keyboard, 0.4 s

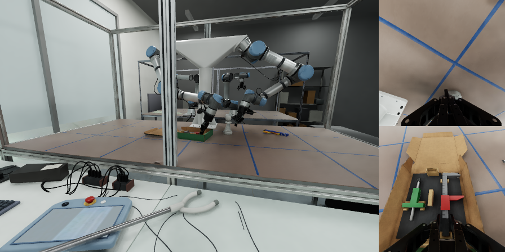R 101 311 1279, -36 92 16, 41 1 91, 30. L 418 276 1423, -37 92 -10, 26 0 -97, 0. Camera 341, 0 20 98, 100 0 0

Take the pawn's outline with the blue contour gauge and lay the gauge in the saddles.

R> r58 x1
